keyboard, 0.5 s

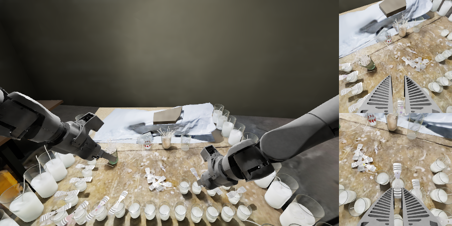R 148 564 368, -14 90 40, 92 -3 38, 19. L -240 442 397, 24 87 44, 87 0 -49, 32. Base. Camera 678, 1 50 87, 100 -1 0

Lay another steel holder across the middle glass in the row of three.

R> d7 r2 s6 e2 l1 x1
